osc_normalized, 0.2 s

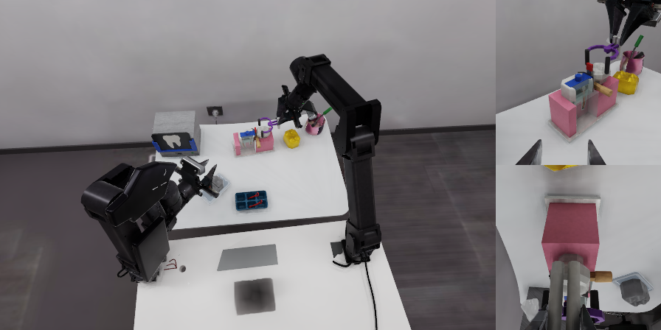R 452 -139 158, -3 44 -90, -99 -10 -1, 21. L 293 106 167, 77 -62 -15, -63 -77 -1, 28. Camera -115 12 931, 46 -3 -89, -10 -100 -2

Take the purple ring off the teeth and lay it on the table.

[-0.082, -0.068, 0.055, -0.005, -0.014, 0.229, 1.00, 0.000, 0.000, 0.000, 0.000, 0.000, 0.000, 0.33]
